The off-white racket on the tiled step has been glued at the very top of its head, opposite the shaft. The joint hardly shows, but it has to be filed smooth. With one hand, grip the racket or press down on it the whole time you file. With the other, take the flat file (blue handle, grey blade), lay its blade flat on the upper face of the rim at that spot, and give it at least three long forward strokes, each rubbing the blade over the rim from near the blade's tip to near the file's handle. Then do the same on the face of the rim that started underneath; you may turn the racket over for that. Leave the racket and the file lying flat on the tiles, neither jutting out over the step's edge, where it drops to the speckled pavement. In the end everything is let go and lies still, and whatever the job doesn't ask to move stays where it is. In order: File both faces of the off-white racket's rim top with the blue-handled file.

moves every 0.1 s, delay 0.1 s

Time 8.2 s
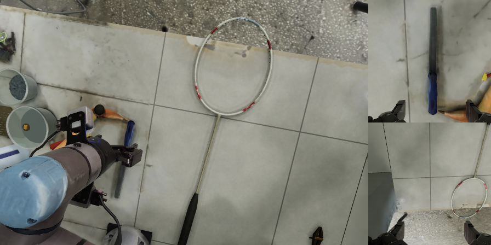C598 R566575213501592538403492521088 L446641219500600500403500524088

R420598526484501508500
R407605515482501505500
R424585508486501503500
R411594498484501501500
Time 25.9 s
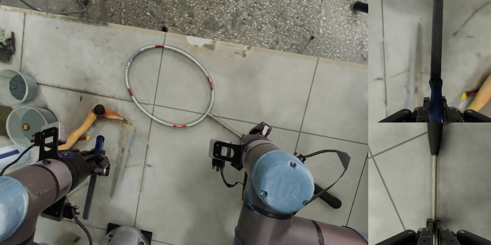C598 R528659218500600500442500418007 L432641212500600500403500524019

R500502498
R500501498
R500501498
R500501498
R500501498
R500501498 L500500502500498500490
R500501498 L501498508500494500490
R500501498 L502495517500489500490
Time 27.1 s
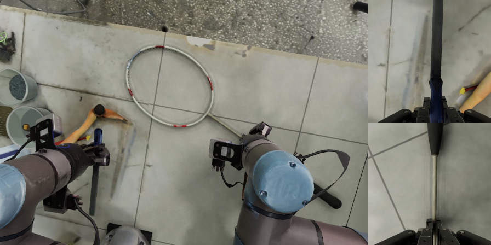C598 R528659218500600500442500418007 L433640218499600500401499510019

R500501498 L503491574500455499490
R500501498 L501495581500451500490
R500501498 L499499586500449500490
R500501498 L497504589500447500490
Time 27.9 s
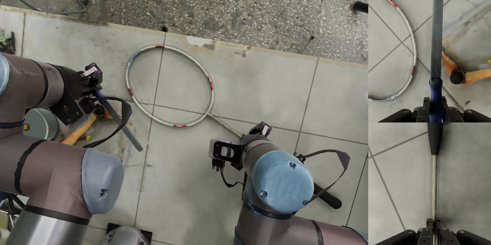C598 R528659218500600500442500418007 L433639256500600500423500436019

R500501498 L489522570500457500490
R500501498 L489521561500463500490
R500501498 L490519549500470500490
R500501498 L492515536500478500490
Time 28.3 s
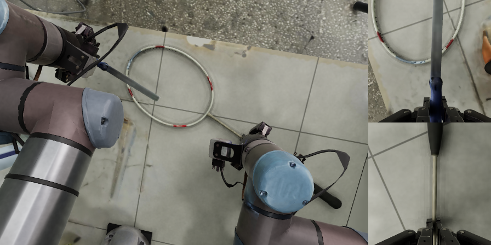C598 R528659218500600500442500418007 L431644273500600500452500412019

R500501498 L494510523500486500490
R500501498 L497506513500492500490
R500501498 L498504507500496500490
R500501498 L499502503
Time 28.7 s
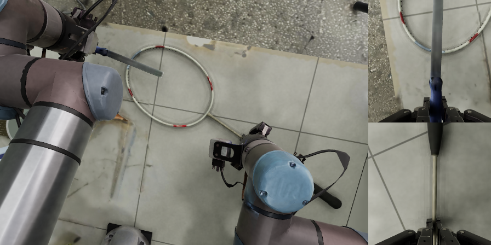C598 R528659218500600500442500418007 L430646280500600499465500406019

R500501498 L499501502
R500501498
R500501498
R500501498
R500501498
R500501498
R500501498
R500501498 L495502501
R500501498 L490503503
R500501498 L484505505
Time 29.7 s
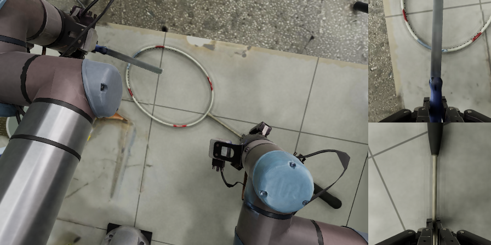C598 R528659218500600501442500418007 L429647281500600500466500406019

R500501498 L481506507
R500501498 L479506508
R500501498 L479507508
R500501498 L478507508
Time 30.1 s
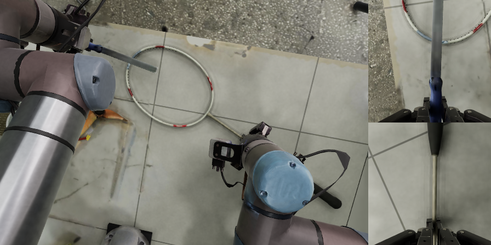C598 R528659218500600501442500418007 L424648283500600500466500406019

R500501498 L478507508
R500501498 L478507508
R500501498 L478507508
R500501498 L477507508
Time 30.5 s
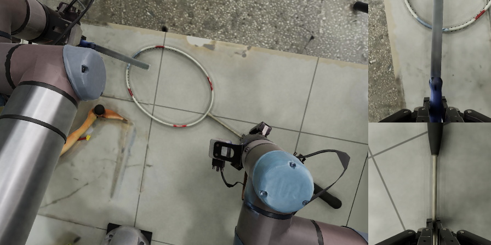C598 R528659218500600501442500418007 L419650284500600500466500406019

R500501498 L478507508
R500501498 L478508508
R500501498 L479510507
R500501498 L480512507501500501490
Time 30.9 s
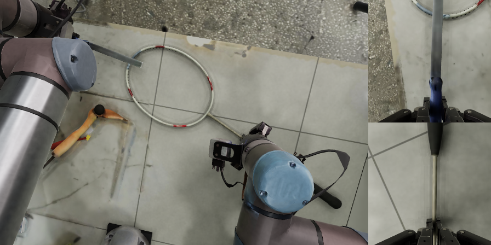C598 R528659218500600501442500418007 L414652286500600500466500406019

R500501498 L480513507
R500501498 L480514507
R500501498 L480514507
R500501498 L484511505
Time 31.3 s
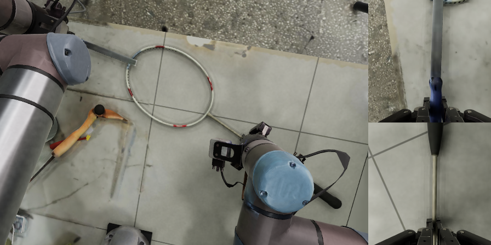C598 R528659218500600501442500418007 L409655288500600500466500406019

R500501498 L495508502500500502490
R500501498 L505505498
R500501498 L513503495
R500501498 L519503493
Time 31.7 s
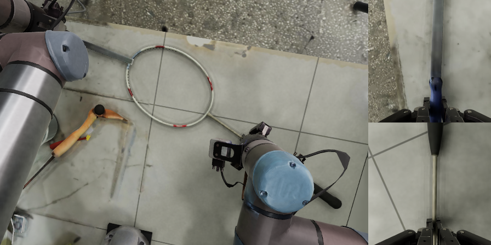C598 R528659218500600500442500418007 L408657289498600500466500406019

R500501498 L522501492501500502490
R500501498 L523499492
R500501498 L523499491
R500501498 L523499491
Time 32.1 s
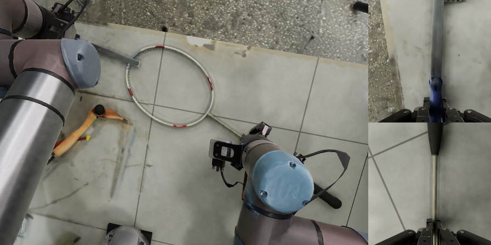C598 R528659218500600501442500418007 L412658287497600501466500406019

R500501498 L523499491
R500501498 L523499491501500502490
L524499491
R500501498 L524499491
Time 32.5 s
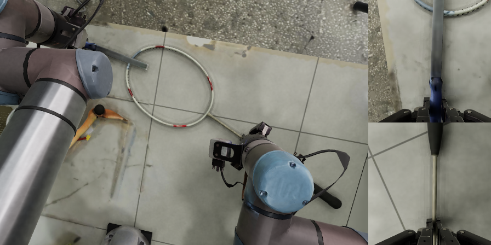C598 R528659218500600501442500418007 L418658285497600501466500406019

R500501498 L524499491
R500501498 L524499491500500502490
R500501498 L523499492
R500501498 L523499492
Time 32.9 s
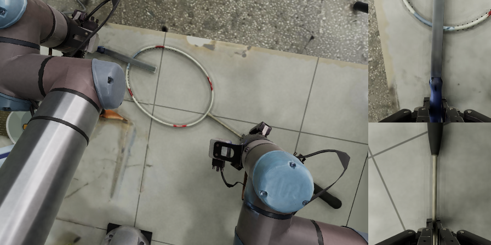C598 R528659218500600501442500418007 L424658283495600501466500406019

R500501498 L523499492501500502490
R500501498 L523499491
R500501498 L523499491501500503490
R500501498 L523499491501500503490
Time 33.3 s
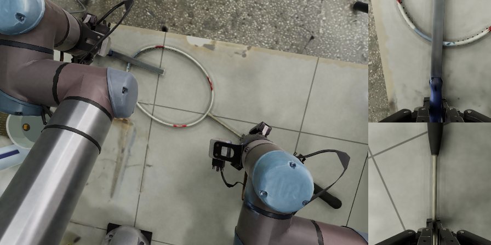C598 R528659218500600501442500418007 L430658281494600502467500406019

R500501498 L524499491501500503490
R500501498 L524499491501500503490
R500501498 L523499491501500503490
R500501498 L512498495
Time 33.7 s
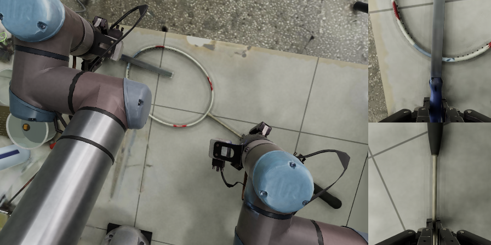C598 R528659218500600501442500418007 L435658279491600502467499406019

L501496499
R500501498 L491495503
R500501498 L484494505
R500501498 L480492507
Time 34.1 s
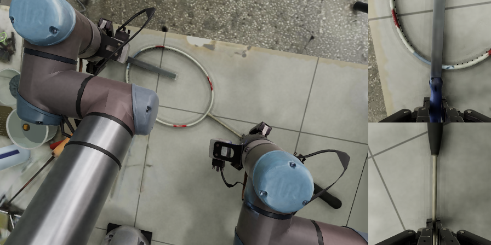C598 R528659218500600501442500418007 L436658278490599503467499406019

R500501498 L478492508
R500501498 L477493508
R500501498 L480494507
R500501498 L480496506
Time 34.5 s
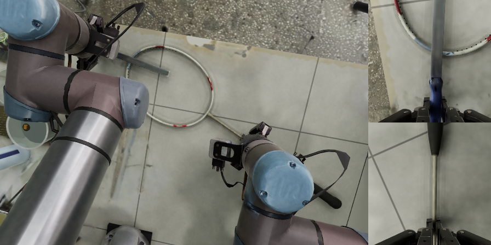C598 R528659218500600501442500418007 L431656280490599503467500406019

R500501498 L480497506
R500501498 L478498507
R500501498 L477499507
R500501498 L477499508
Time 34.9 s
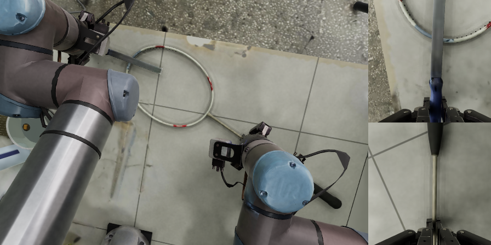C598 R528659218500600501442500418007 L426655282490599503467500406019

R500501498 L476499508
R500501498 L476499508
R500501498 L477499507
R500501498 L477500507
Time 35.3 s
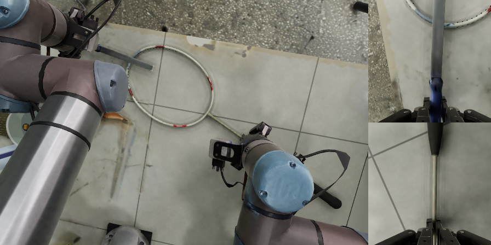C598 R528659218500600501442500418007 L421655284490599503467500406019

R500501498 L477502507
R500501498 L477503507501501501490
R500501498 L477504508
R500501498 L477504508
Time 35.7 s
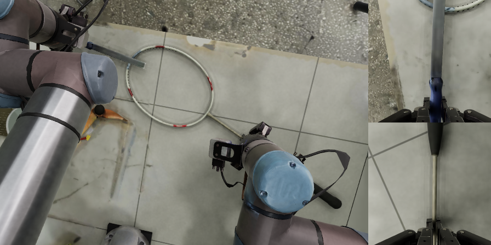C598 R528659218500600501442500418007 L414655286490599503466500406019

R500501498 L476505508
R500501498 L476505508500500502490
R500501498 L477504508
R500501498 L489503504
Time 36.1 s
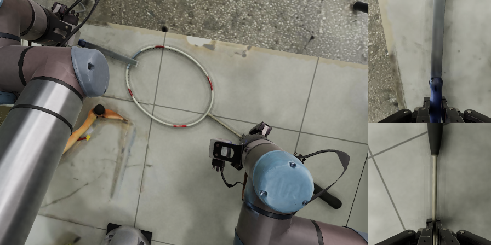C598 R528659218500600501442500418007 L409656288489599504466500406019

R500501498 L500502500
R500501498 L510502496
R500501498 L517502493501500501490
R500501498 L521501492
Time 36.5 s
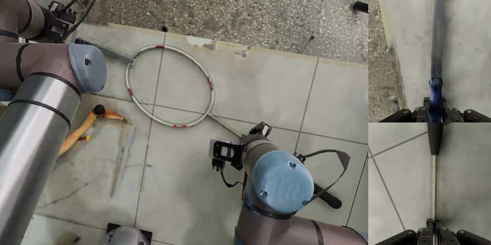C598 R528659218500600501442500418007 L408657289488599504466500406019

R500501498 L523499491501500502490
L523499491
R500501498 L523499491
R500501498 L523499492
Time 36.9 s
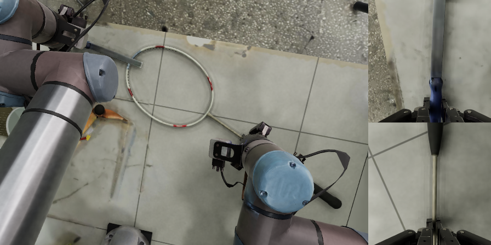C598 R528659218500600501442500418007 L414658286487599504466500406019

R500501498 L523499492501500502490
R500501498 L523499492
R500501498 L524499491
R500501498 L524499491
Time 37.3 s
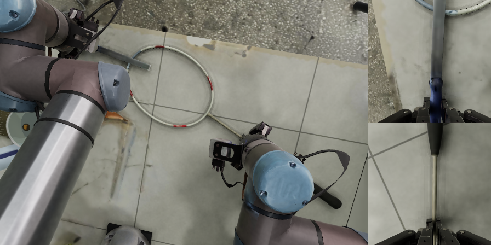C598 R528659218500600501442500418007 L419658285486599505466500406019

R500501498 L524499491501500502490
L524499491
L523499491
R500501498 L523499491501500502490
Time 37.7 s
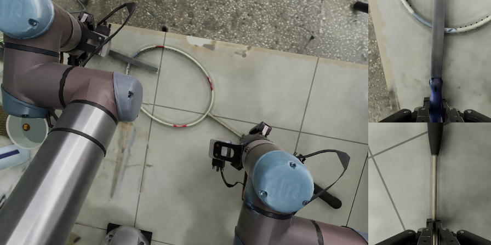C598 R528659218500600501442500418007 L425658283485599505466500406019

R500501498 L523499491501500503490
R500501498 L523499491501500503490
R500501498 L523499492501500503490
R500501498 L523499492
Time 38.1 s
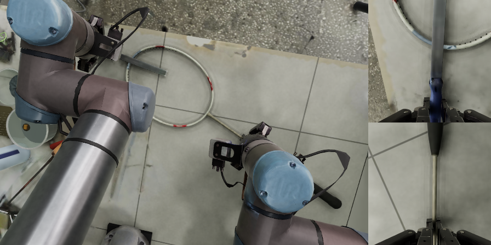C598 R528659218500600501442500418007 L431658280482598506467500406019

R500501498 L523499492501500503490
L523499491
R500501498 L512498495
R500501498 L501496499
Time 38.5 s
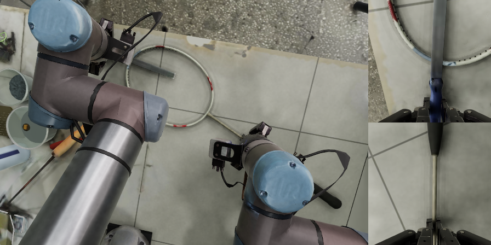C598 R528659218500600501442500418007 L436658279481598506467500406019

R500501498 L491495502
R500501498 L484494505
R500501498 L480493507
L478492508
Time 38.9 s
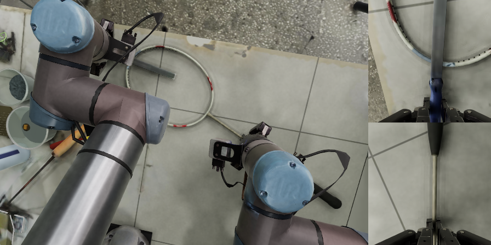C598 R528659218500600501442500418007 L435657279480598507467499406019

R500501498 L477493508
L480494506
L480496506
L480497506
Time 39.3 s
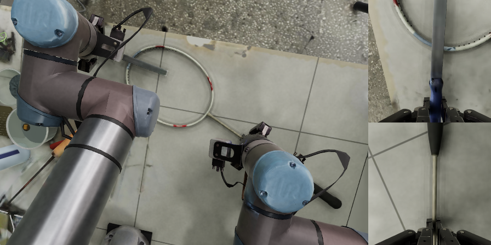C598 R528659218500600501442500418007 L430656281480598507467500406019

R500501498 L479498507
L478498508
L477499508
L476499508
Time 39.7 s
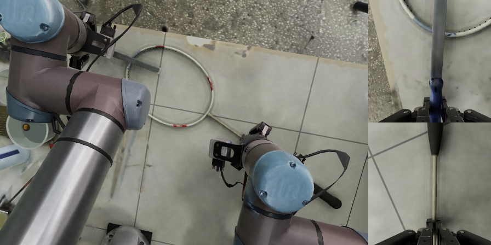C598 R528659218500600501442500418007 L424655283480598507467500406019

L476499508
L477499507
L477500507
L477502507500501501490
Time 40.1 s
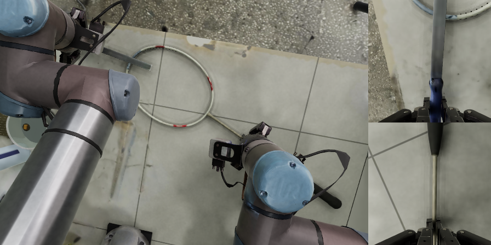C598 R528659218500600501442500418007 L418655285480598507467500406019

R500501498 L477503507
L477504508
L476504508501500502490
L476504508
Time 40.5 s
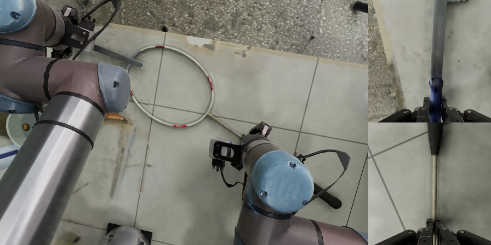C598 R528659218500600501442500418007 L413655287479598507466500406019

L476504508
L478504508
L489503504
L500503500500500501490
